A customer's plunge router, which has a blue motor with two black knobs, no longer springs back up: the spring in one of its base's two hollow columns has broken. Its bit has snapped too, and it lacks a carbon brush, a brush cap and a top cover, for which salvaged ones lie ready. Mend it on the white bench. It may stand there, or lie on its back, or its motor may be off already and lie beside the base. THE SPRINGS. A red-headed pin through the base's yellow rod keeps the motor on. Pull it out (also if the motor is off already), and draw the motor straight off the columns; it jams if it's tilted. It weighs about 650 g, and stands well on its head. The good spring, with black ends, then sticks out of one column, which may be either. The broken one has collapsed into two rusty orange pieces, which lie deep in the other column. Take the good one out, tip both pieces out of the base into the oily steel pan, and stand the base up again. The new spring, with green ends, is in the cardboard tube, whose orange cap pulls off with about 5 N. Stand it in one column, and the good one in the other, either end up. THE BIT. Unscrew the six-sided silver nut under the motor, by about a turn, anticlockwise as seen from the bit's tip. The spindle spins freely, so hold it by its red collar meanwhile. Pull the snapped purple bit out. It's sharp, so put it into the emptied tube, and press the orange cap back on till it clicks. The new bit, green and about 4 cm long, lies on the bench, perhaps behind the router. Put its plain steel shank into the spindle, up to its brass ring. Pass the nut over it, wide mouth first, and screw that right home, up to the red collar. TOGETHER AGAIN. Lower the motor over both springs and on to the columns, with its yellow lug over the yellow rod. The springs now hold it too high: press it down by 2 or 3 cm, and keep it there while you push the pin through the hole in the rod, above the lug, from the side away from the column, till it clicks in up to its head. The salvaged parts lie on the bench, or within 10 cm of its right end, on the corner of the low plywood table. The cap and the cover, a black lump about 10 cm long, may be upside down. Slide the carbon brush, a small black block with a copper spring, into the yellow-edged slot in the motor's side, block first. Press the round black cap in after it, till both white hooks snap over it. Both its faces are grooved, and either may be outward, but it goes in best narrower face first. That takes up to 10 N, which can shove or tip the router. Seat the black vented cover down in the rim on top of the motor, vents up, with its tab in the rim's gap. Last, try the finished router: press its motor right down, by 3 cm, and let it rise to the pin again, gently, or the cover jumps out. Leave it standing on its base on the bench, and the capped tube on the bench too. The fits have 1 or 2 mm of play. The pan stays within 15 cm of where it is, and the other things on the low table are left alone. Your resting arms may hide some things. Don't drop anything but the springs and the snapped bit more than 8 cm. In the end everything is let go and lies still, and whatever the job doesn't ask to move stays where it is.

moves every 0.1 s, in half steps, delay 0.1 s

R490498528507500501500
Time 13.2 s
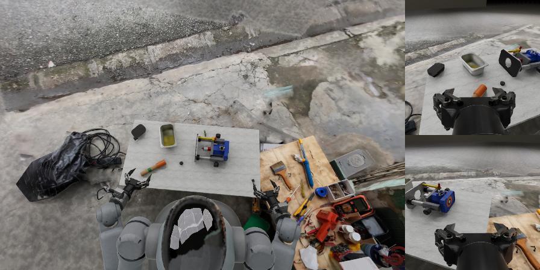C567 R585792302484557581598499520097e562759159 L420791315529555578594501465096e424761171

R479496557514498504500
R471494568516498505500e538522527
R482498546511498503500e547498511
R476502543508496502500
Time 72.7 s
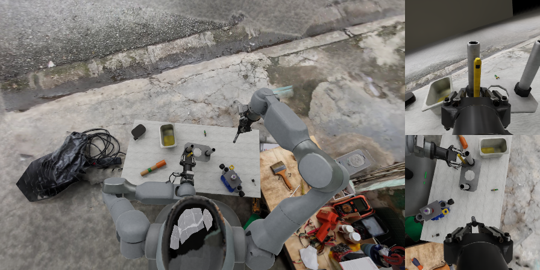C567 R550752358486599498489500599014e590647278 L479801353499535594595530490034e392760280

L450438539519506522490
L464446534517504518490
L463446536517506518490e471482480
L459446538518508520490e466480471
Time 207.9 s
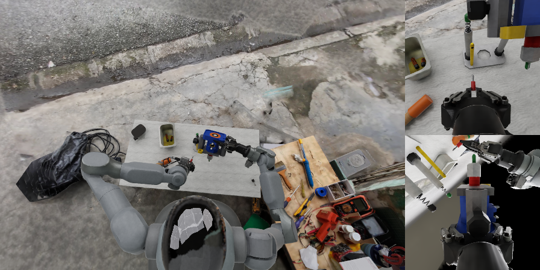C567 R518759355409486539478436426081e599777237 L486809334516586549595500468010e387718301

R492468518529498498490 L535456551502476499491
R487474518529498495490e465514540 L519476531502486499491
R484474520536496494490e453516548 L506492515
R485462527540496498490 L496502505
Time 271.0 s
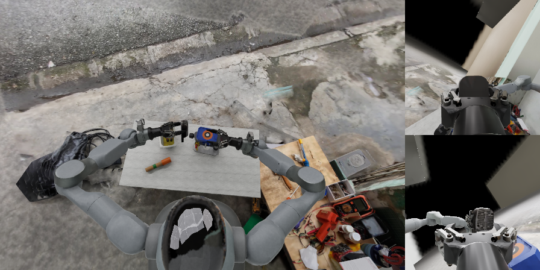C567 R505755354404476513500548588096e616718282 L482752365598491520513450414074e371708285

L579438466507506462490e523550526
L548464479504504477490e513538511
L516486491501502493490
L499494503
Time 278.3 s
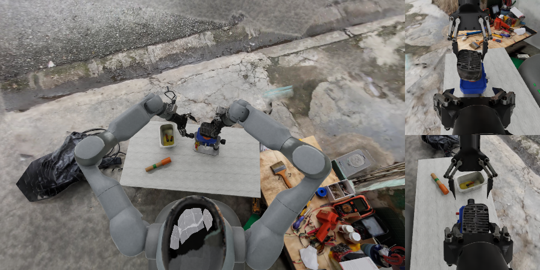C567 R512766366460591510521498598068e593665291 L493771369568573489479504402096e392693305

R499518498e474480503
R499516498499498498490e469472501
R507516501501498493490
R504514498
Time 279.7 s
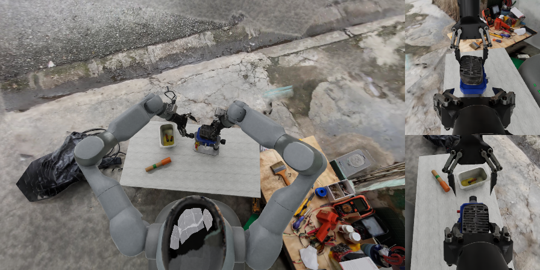C567 R511772365460592506519502598068e586662293 L493771369568573489480504402096e392693305

R491502505481500506490
R495506507487500505490
R497512506493502504490
R500512500
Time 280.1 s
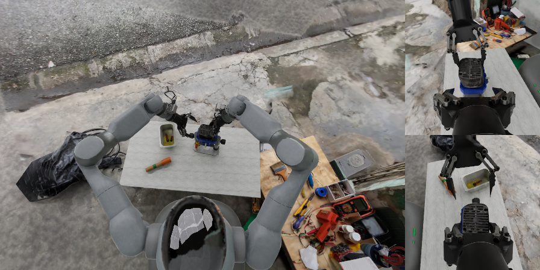C567 R510772366456590496519514597068e582665297 L493771369568573489480504402096e392693305

R499512498e489502506
R500512500e489500506
R503514501
R501506502
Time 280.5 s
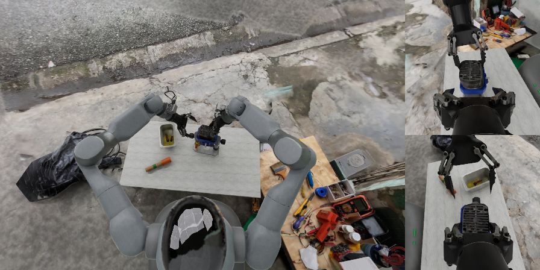C567 R510775366456590495519515597068e581666298 L493771369568573489480504402096e392693305

R500504500
hold
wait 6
R499502498500500500522
R499502498500500500522
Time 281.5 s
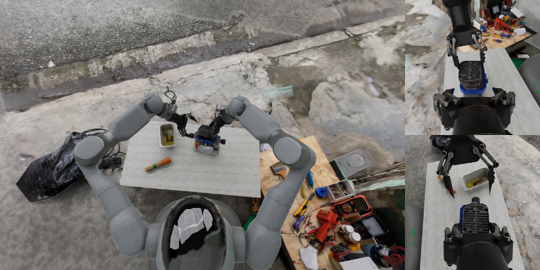C567 R510775366456590495519515597068e581667298 L493771369568573489480504402096e392693305

R499502498500500500519
R500498500500500500507
hold
hold
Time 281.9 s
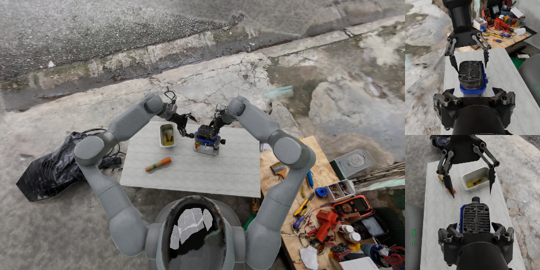C567 R510776366456590494519515597088e581666298 L493771369568573489480504402096e393693306

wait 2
R514472501 L515520499
R530446504 L531538494498500501500
R528448510 L530536488
R541464507 L526530493
R549476498 L523528496
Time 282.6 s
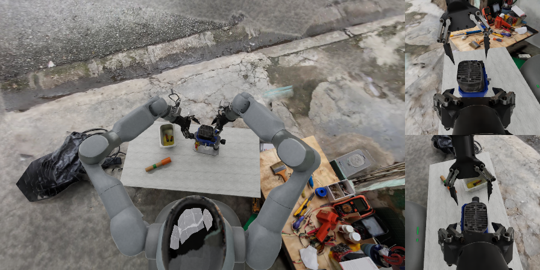C567 R514768366456589494519516597088e583663295 L498776368567573489480504402096e395695308

R549476503 L524528494
R528486501 L511514496
R523490501 L510510497
R527492499 L511512499e504516503
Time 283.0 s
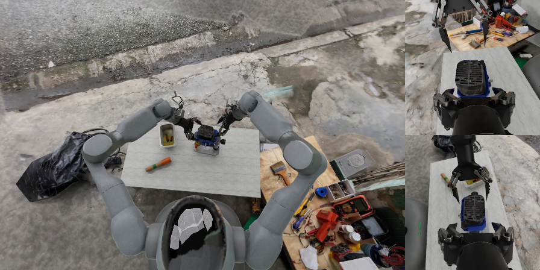C567 R522765366456590494519516597088e587662293 L501780367567573489480504402096e397697309

R528492501 L511514496e505518504
R522494499 L510510497
R518494499 L507506501
R516494500 L506506499
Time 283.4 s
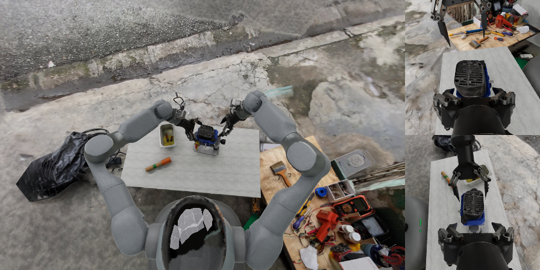C567 R526764365456590494519516597088e589661291 L503782367567573488480503402096e397699309

R513494499 L504508500
R513494499 L504508500
R513494499 L506508499
R512496500 L504506500
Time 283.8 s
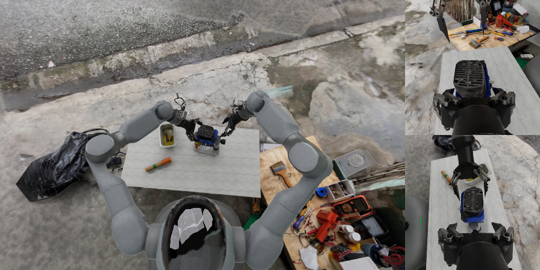C567 R529763365456590494519516597088e590661290 L504783367567573488480503402096e398699310

R505496502 L503504501
R504496503
R502496504 L501502502500500500460
R501496502 L501502502500500500460
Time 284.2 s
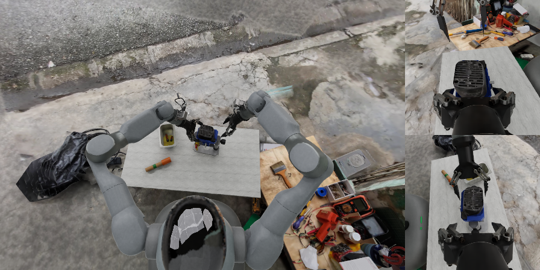C567 R530763365456590494519516597088e590661290 L504783367567573488480503402091e398699310

L500502500500500500460
L502502499500500500460
L502502499500500500460
L500502500500500500460
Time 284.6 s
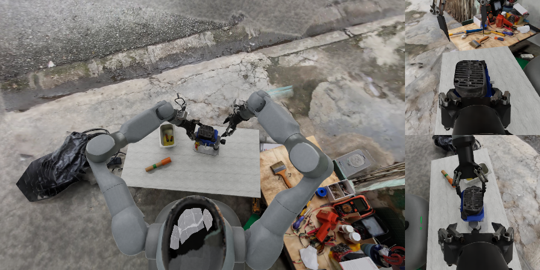C567 R530763365456590494519516597088e590661290 L504783367567573488480503402081e398699310

hold
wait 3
L500516500
L500528500
L500534500
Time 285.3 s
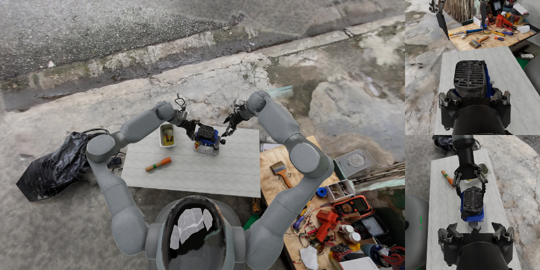C567 R530763365456590494519516597088e590661290 L505785367568573488480504402081e398700310

L499532498
L497530499
L496522497
L496518497
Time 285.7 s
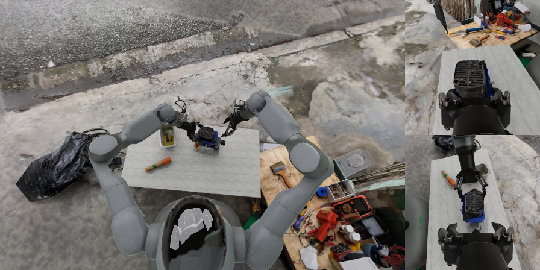C567 R530763365456590494519515597088e590661290 L505789367568572489480504402081e399702311

L496518497
L496522497
L496524497
L496522497
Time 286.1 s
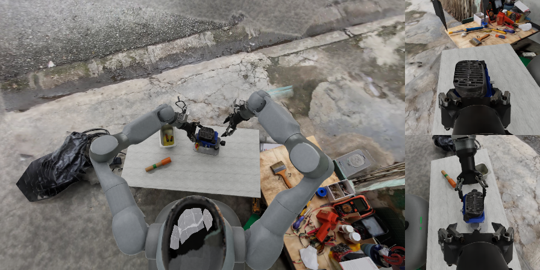C567 R530763365456590494519515597088e590661290 L505791367568572489480504402081e400703311

L496520497
L496520497e500516500
L496520497e500516500
L494520497
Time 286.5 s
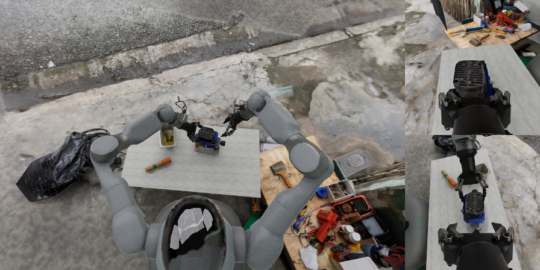C567 R530763365456590494519515597088e590661290 L505791367569572489479504402081e400704311

L494520497
L494518497
L494518497
L494520497
L494520497
L494518497
L494518497
L494520497
L494520497
L494518497
L494506497
L494496497
L494484497
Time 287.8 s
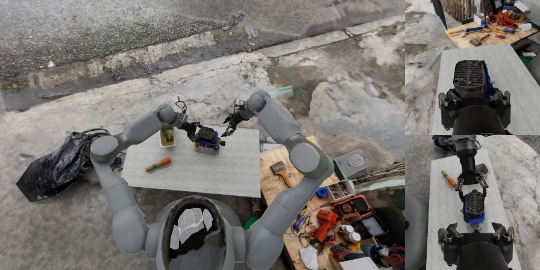C567 R530763365456590494519515597088e590661290 L505791367568572489480504402081e399705311

L494476497
L495474496
L495474496
L496480497
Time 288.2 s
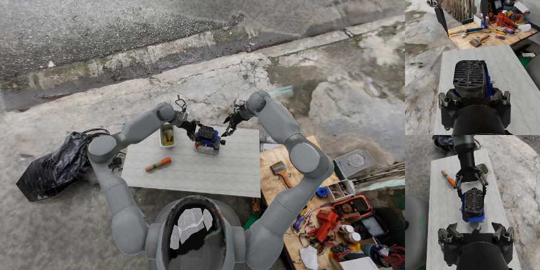C567 R530763365456590494519515597088e590661290 L505786367568573489480504402081e399703310

L496488497
L496496497e494508497
L496498497e495508498
L496502497
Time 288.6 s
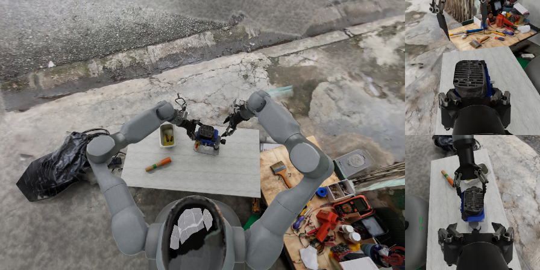C567 R530763365456590494519515597088e590661290 L505784367568573489480504402081e398702310

L496502497
L496502497
L496502497
L496502497
L496502497
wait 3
L499502498500500500517
L499500498500500500517
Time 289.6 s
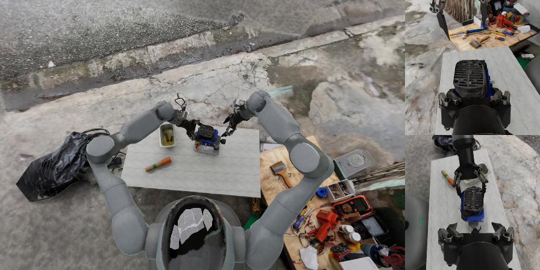C567 R530763365456590494519515597088e590661290 L505784367568573489480504402081e398702310

L500500500500500500514
L505496502499500498505
L506494503
L507494505
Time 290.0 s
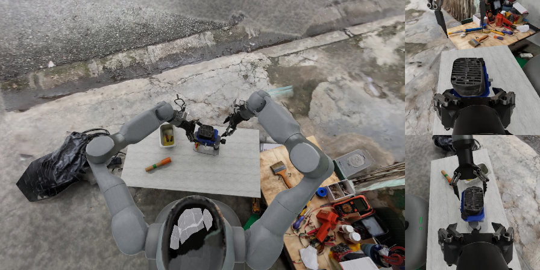C567 R530763365456590494519515597088e590661290 L503785366567573488480502402096e397702309

L507492505
L478458510
L449426514
L431406524
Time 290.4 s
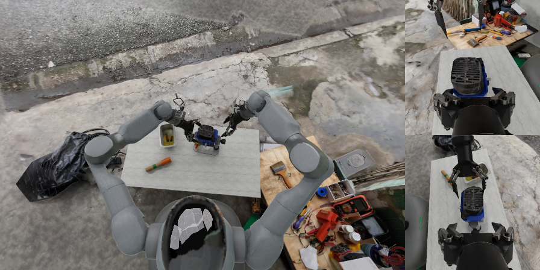C567 R530763365456590494519515597088e590661290 L500781366567573487479501402096e396701308

L436408521
L467442518e480494484
L494476515e493508495
L508496502
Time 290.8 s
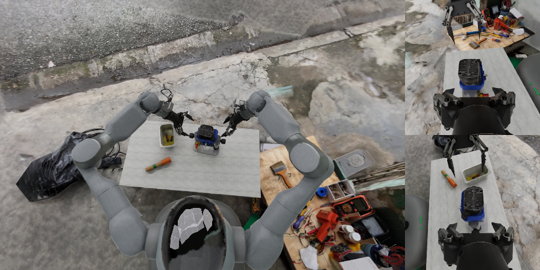C567 R530763365456590494519515597088e590661290 L489768369567573488480502402096e390696304

L506492503
L506490506
L506492506
L506492506
L506492506
L506492506
L505494504
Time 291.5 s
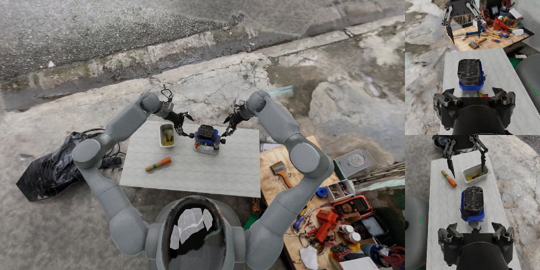C567 R530763365456590494519515597088e590661290 L489768369567573488480502402096e390697304

L504496503
L503496501
hold
hold
